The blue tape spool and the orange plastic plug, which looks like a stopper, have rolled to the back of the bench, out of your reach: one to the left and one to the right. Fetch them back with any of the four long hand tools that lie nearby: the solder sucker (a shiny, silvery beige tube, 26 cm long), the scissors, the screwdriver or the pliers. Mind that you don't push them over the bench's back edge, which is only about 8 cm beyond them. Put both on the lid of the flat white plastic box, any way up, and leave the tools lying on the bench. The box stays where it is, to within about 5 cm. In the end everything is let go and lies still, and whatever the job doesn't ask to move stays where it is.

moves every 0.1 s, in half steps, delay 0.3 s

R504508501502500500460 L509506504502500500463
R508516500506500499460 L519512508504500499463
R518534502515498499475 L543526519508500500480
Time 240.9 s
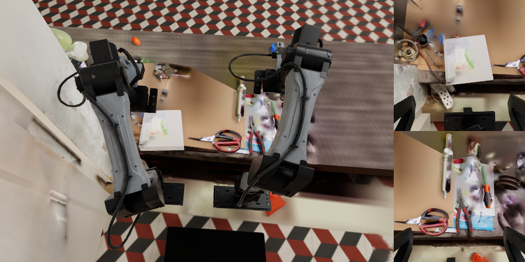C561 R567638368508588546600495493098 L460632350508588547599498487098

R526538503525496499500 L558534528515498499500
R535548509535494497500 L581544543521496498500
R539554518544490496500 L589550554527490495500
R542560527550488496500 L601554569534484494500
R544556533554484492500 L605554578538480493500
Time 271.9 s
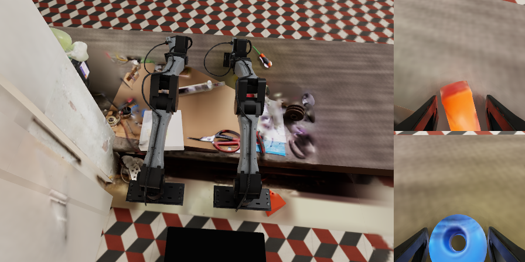C561 R556707478507560580600495496049 L474704476473559576595503532031

R500498500500500500460 L500500498500500500471
L500500498500500500472
R500488500502500498490 L501488496
R500476500504500499490 L501478496500500500490
R495450495506500499490 L500454492504502499490
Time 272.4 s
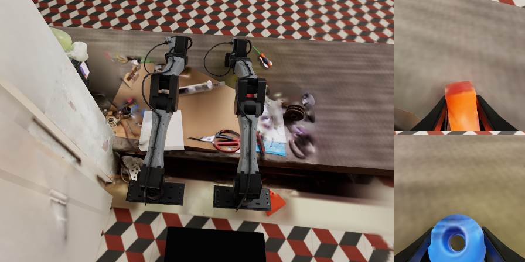C561 R556707478507560580600495496049 L474704476473558577595502532030

R490426488510498500490 L498430487506504499490
R473400462510496500490 L499404473508514500490
R458372445510494500490 L498380467513522498490
R434354420512488500490 L492360446515538499490
R416340410515484499490 L488346435517548497490
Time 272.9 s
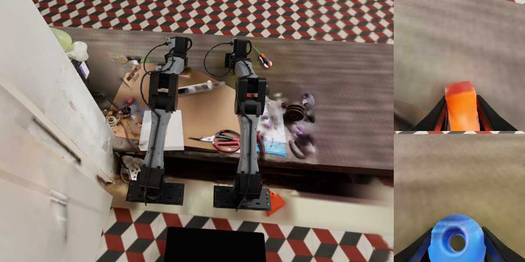C561 R556707476506560579600495496049 L474704473474559576595503531030

R409356390515482499490 L484356413516550499490
R413376383514480501490 L489372402516550499490
R424412369512478500490 L496404385516540501490
R433436364512478500490 L500428376516530501490
R436448359514476501490 L497446369516516501490
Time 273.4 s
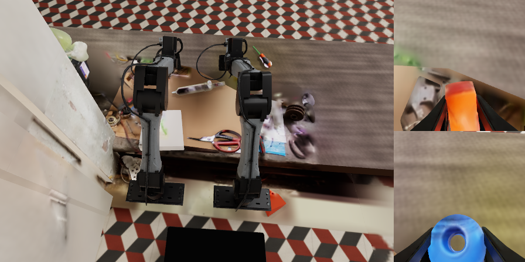C561 R541691453500564577600495505049 L469688450493564576600501508030

R432450360516474503490 L491450370518506500490
R430448360520472504490 L484448373520500500490
R429446362520472504490 L480448374522496500490
R430452360520472504490 L478452373522494500490
R430456358517474505490 L477458371520494502490
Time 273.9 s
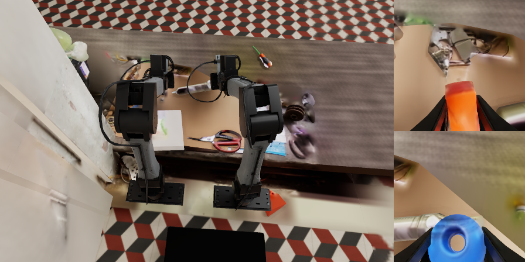C561 R530690425491567574598495517049 L468687419501566575600501498030

R438464370515476505490 L475470377516494501490
R446470381513480505490 L478482384514494501490
R464476413509486504490 L481504400508496500490
R478484437507492504490 L484524413
R494490466 L489534441
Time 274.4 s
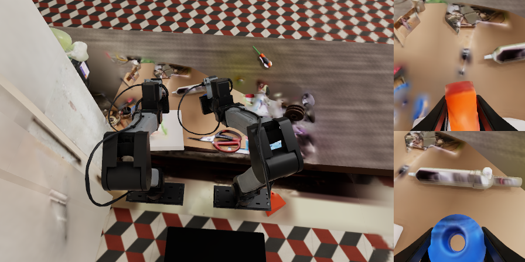C561 R516686396476563574594494535049 L464684389498560580600501502030

R502496480 L496538460
R502494488 L500526482
R502492490 L500512500508502502490
R502492492 L499492514512502502490
R501494496 L500496512510502502490
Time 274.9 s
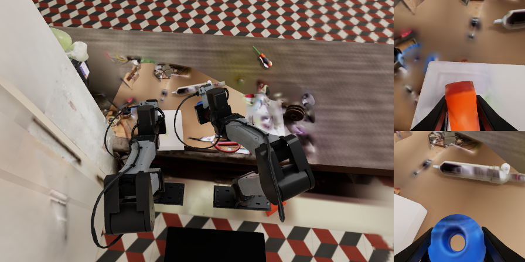C561 R512684387471561574591494540049 L462694370496563578600501504030

L498496510506502501490
L499494506
L499494504
L499496504
L499494504
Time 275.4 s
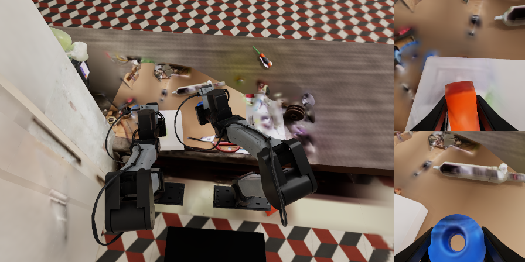C561 R512683386471559575592494539049 L462694372496559581600501504030

L499496504
L499496504
L499496504
L499496504
L500496502
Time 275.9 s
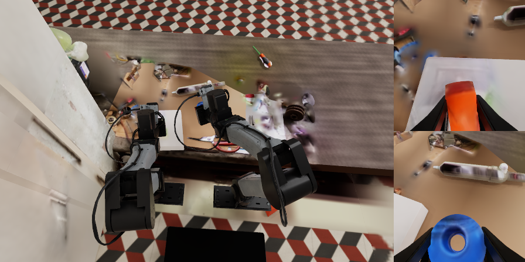C561 R512683386471559575592494539049 L462694372497559581600501503029

L500496502
L500496502
L500496502
L500496502
L500496502
L500496502
L500496502
L500496502
L500496502
L500496502
L500496502
L500496502
L500496502
L500496502
L500496502
L500496502502500500536
L500496502502500500536
L500490502500500500529
L500486500
L500468498
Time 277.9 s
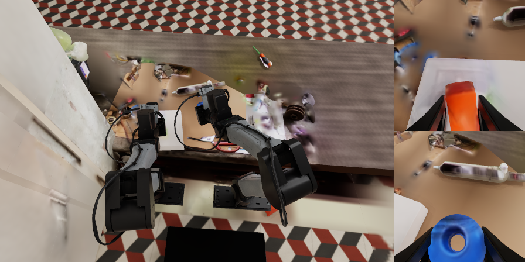C561 R512683386471559575592494539049 L461693372497558581600501503063

L502460492
L501448486490500500500
L500446478484500499500
R489500496500496500490 L500450467476500497500
R480502490500492500490 L500456459470500498500
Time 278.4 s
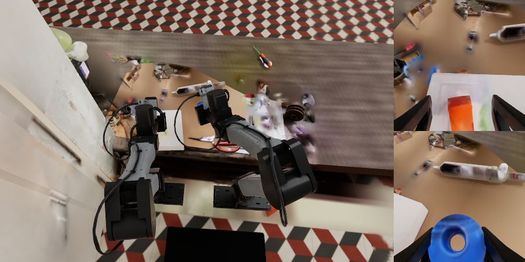C561 R512683386471559575592494539049 L461685374496555584600502503064

R453506479500484500490 L503460452464500497500
R435508469500476500490 L504460448462502497500
R410512458500468500490 L503456444460502496500
R397516453498462500490 L503456444458502498500
R395526453498462498490 L503452442456502497500
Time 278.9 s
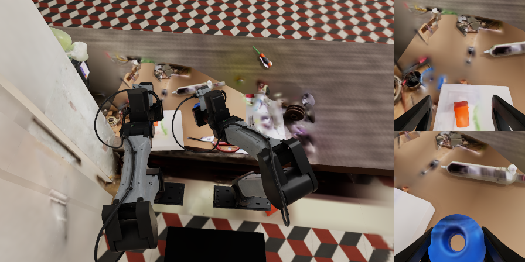C561 R507683384467559574589494544049 L461665372496558581600501504064

R399532456496462497490 L503452442454502497500
R415532467500472500490 L503462442456502495500
R425532475502478500490 L505470442458502496500
R445532487504488503490 L506492448462502495500
R464536495502494502490 L507504456468502496500
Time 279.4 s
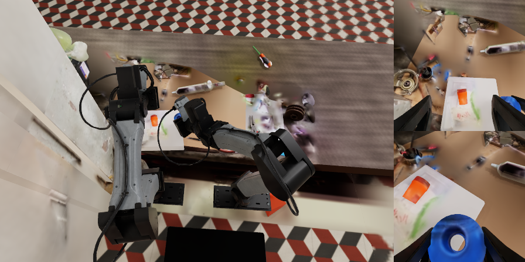C561 R485689373449561561574495567049 L460642366496569572600502504064

R483534503 L505516466476502497500
R491532504 L505522474480502498500
R495524505 L503524484484502497500
R497520505 L504520491488502498500
R499516504 L504516493490502498500
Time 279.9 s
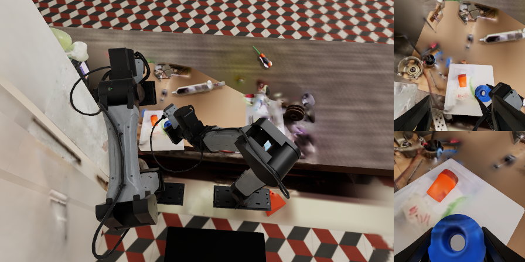C561 R477694371444560558569495572049 L460637361497577563600501504064

R499514504 L503514495492502498500
R502514502 L503512495494502499500
R502516500 L503508496
R502516500 L502506498
R504514501 L500506498
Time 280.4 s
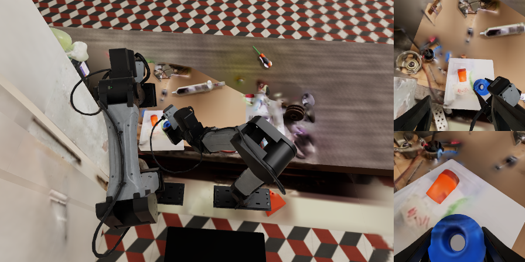C561 R476695371443558559569495572049 L460639360498580560600500504064

R502508500 L500504500
R502504500 L500504500
L500504500
L500504500
L500504500
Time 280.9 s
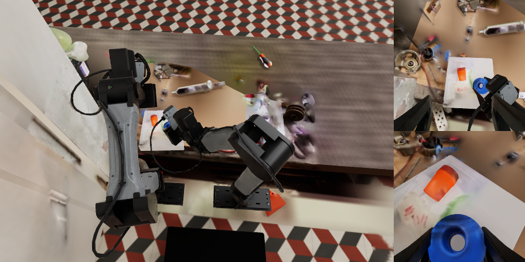C561 R476697371444559558570495571049 L461639360498580560600500503064

hold
hold
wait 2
R500500500500500500527
R500500500500500500527
R500500500500500500524
